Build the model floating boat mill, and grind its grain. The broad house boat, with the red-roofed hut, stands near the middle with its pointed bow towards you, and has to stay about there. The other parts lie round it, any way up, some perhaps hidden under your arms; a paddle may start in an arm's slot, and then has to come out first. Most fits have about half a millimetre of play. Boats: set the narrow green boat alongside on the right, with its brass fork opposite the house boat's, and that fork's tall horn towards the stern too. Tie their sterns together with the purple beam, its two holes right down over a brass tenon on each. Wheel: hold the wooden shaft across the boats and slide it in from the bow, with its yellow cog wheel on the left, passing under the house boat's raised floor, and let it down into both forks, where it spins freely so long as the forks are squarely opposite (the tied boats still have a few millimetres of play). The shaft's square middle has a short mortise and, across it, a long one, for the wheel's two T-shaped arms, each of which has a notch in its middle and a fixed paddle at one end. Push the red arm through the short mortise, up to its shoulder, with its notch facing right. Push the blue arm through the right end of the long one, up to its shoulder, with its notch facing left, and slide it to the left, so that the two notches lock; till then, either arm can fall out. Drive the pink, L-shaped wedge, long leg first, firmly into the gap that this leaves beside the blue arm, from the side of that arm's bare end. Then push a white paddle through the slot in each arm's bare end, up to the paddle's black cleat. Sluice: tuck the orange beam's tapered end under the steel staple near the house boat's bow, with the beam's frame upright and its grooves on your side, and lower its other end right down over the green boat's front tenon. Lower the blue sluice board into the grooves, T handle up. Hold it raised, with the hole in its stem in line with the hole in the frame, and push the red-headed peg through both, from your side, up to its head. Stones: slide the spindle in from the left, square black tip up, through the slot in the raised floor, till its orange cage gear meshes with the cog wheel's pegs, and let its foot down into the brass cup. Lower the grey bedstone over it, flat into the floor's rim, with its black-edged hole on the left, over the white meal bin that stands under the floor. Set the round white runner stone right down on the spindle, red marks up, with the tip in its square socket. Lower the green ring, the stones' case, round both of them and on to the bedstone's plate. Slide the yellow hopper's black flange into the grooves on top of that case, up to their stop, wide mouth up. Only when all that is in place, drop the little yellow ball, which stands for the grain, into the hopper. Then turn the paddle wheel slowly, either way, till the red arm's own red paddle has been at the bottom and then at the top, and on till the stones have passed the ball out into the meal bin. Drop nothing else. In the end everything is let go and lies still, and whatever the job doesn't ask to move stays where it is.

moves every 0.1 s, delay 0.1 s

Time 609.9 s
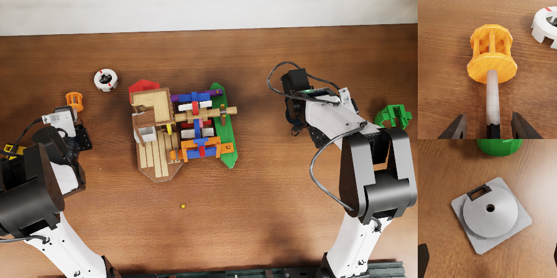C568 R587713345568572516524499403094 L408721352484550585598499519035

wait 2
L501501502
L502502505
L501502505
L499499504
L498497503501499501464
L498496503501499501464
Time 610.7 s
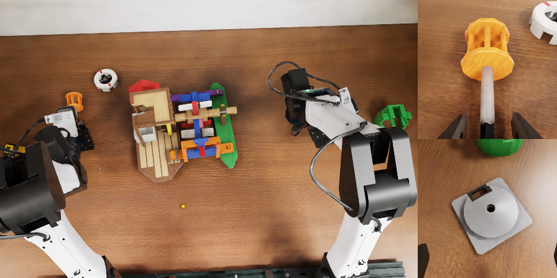C568 R587713345568572517524499403094 L409723352484551585598499519023

L498497503501500501489
L498497503501500501492
L498497503501500500492
L498497502501500500491
L498497503
L498497502
L498497502
L498497502
L498497502
L498497502
L498497502
L498497502
L498498502
L498498501
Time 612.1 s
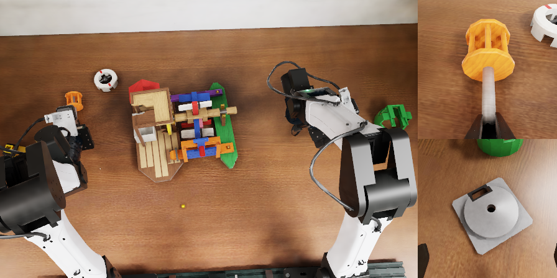C568 R587713345568572517524500403094 L409722353484550585598499519009

hold
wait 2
L499489500
L500479500
L500467501
L499458502
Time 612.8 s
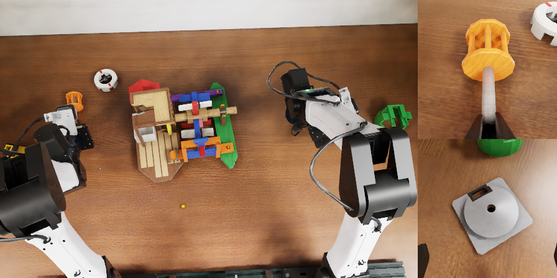C568 R587713345568572517524500403094 L409721352485553583598498519009

L499458504503499498491
L500461506503498495491
L503470507501497490491
L506475508500496485491
L509478508499495481491
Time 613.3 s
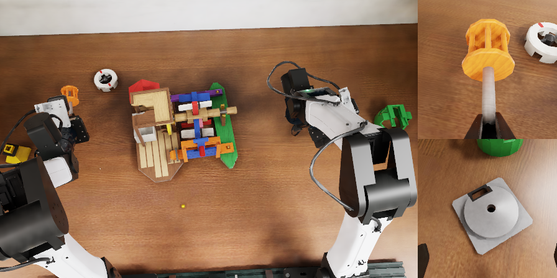C568 R587713345568572517524500403094 L409713353487559580597490524009

L512477509499494479491
L515475509499494478491
L516474508499494478491
L517473507499493478491
L517472505498492478491
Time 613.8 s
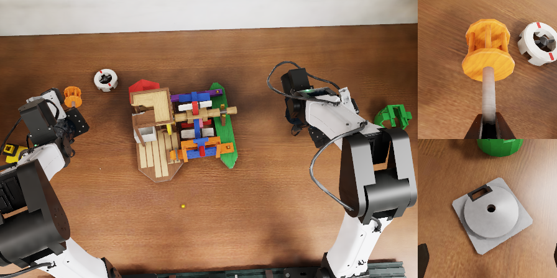C568 R587713345568572517524500403094 L413712353496570571587467536009

L518471504498492479491
L518469503498491479491
L518468502497491479491
L519467500497490479491
L519466499497490480491
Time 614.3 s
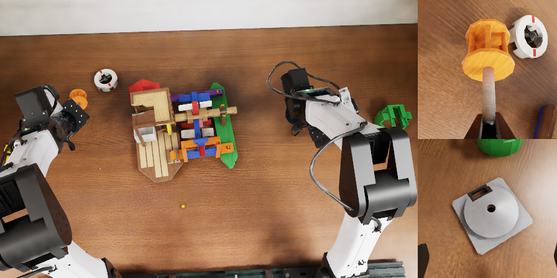C568 R587713345568572517524500403094 L418707352507578562570452553009

L520466497496490480491
L520465496495489481491
L520465495495489481491
L521464494495488482491
L521464492494488482491
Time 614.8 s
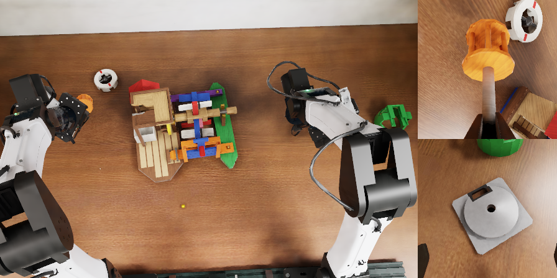C568 R587713345568572517524500403094 L425700348518584552547447570009

L522465493493488482491
L521466494493488482491
L521470498492488483491
L521474500490489483491
L522480502488489483491
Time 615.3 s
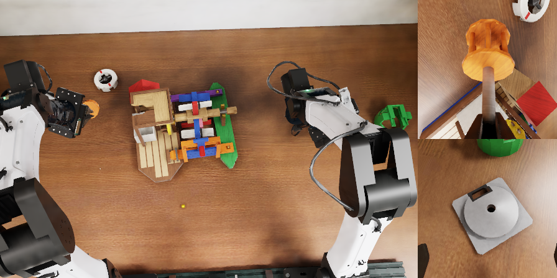C568 R587713345568572517524500403094 L431691344527586543526451583009

L521488502486489483491
L522493500484489483491
L522491500484488484491
L522489500484488485491
L522489499484488486491
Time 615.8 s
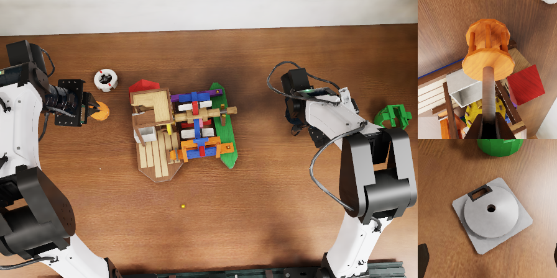C568 R587713345568572517524500403094 L437686344538588529505467594009

L522489498483488486491
L522490496482488486491
L523491497484489488491
L523492499487490490491
L520494499490493492491
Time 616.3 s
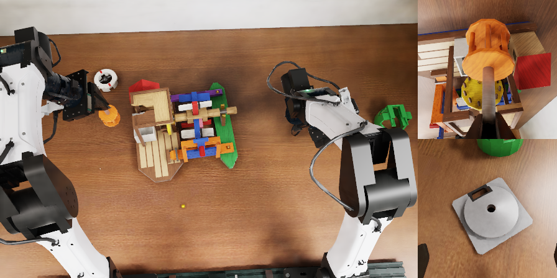C568 R587713345568572517524500403094 L444682343546587516487489599009

L518496499493495494491
L516499499495497495491
L516500499496498496491
L516499499497499496491
L515500499497499496491
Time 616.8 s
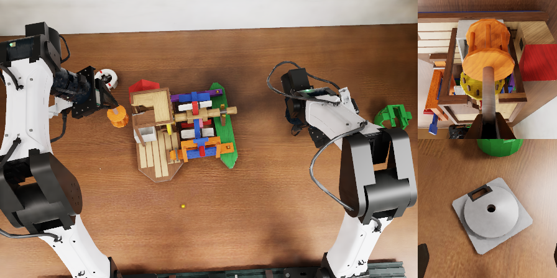C568 R587713345568572517524500403094 L449681343549586513482496598009

L515500499497499496491
L512500498497499497491
L510500498498499497491
L507500498498500497491
L506500498499500497491
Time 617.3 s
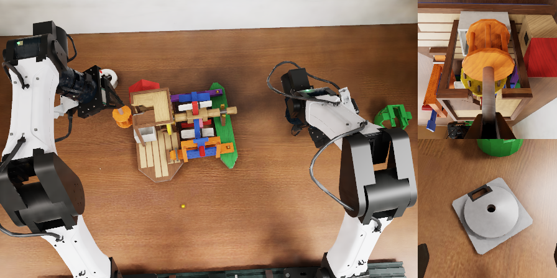C568 R587713345568572517524500403094 L451680343549586512481498598009

L506500498499500497491
L506500498499500497491
L506500498499500497491
L506500498499501497491
L506500497499501497491
L506500497499501497491
L506500497499501497491
L506500497499501497491
L506500497499501497491
L505501497
L504501497
L503502497
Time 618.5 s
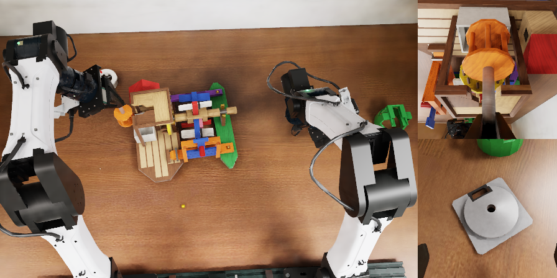C568 R587713345568572517524500403094 L452680344551585512480498598009

L503502497
L502502497
L502502497
L502502497
L502502497
L506502499
L511501501499500500491
L516501501
L518502502
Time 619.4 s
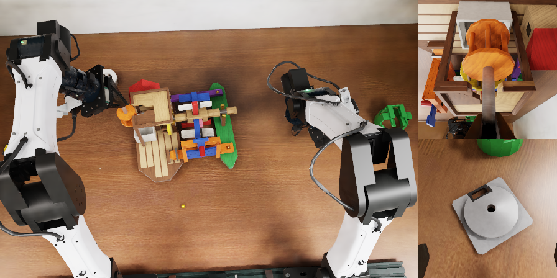C568 R587713345568572517524500403094 L455680344551585512482497598009

L516502500
L514502498497498500491
L511501497497498500491
L507501498
L505501498
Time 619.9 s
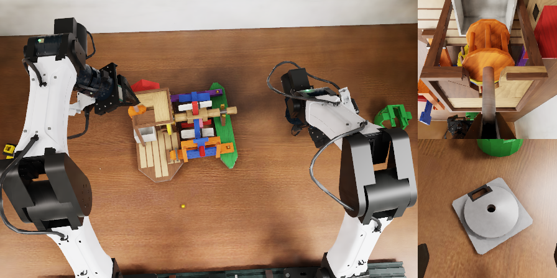C568 R587713345568572517524500403094 L461680345552585511482499598009

L506501499
L508501498
L509502498
L506502497
L502501497
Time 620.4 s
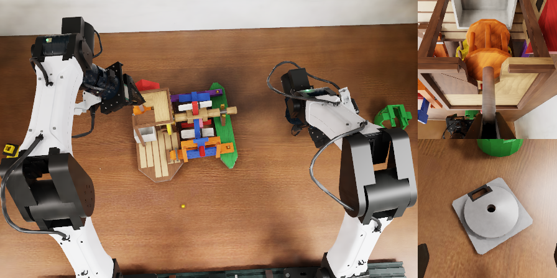C568 R587713345568572517524500403094 L464681346552585511482499598009

L500500496
L499500497
L499500497
L499499497
L499499497
L499499497
L499499497
L499499497
L499499497
L499498498
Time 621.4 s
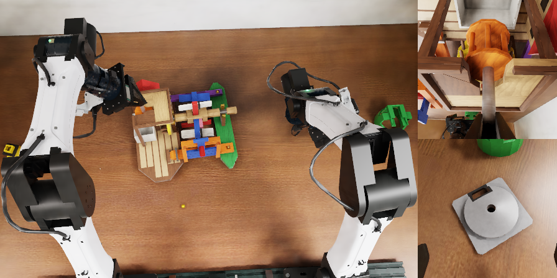C568 R587713345568572517524500403094 L465682345552585510481501598009

L499497499
L499496499
L499496499
L499496499
L499496499
L499496499
L499496500
L499496500
L499495499
L499495499
L499495499
L499496499
L499496499
L500496500
L500497500
